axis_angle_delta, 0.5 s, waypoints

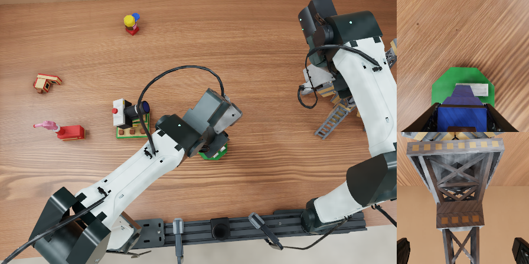R 319 -332 247, 12 -71 -70, 99 10 6, 82. L 234 -1 121, 27 -35 -90, -79 -61 -1, 24. Camera -4 50 883, 31 -1 -95, -7 -100 -1

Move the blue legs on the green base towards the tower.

right position: 0.0 0.0 0.0; gripper: 8.2
left position: -1.2 -0.7 -1.0; rotation: -0.51 -0.28 -0.82 6.8; gripper: 0.7
